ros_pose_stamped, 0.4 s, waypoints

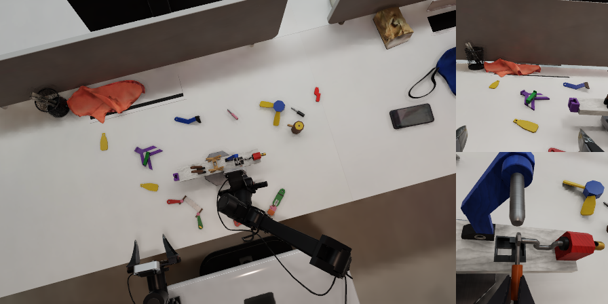R 394 -56 97, 79 -22 -57, -6 -96 27, 8. L 247 292 174, 100 -5 -2, -4 -100 5, 88. Camera 277 27 1353, 16 -4 -99, -26 -97 0
right_pose: {position: {x: 0.3937, y: -0.0564, z: 0.0969}, orientation: {x: 0.886, y: 0.032, z: 0.442, w: 0.138}}
right_gripper: {position: 0.0083}
left_pose: {position: {x: 0.2474, y: 0.2921, z: 0.1737}, orientation: {x: 0.715, y: 0.003, z: 0.698, w: 0.035}}
left_gripper: {position: 0.0878}

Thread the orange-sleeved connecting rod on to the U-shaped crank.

right_pose: {position: {x: 0.3928, y: -0.0579, z: 0.0961}, orientation: {x: 0.886, y: 0.037, z: 0.440, w: 0.138}}
right_gripper: {position: 0.0000}
left_pose: {position: {x: 0.2474, y: 0.2923, z: 0.1739}, orientation: {x: 0.715, y: 0.003, z: 0.698, w: 0.035}}
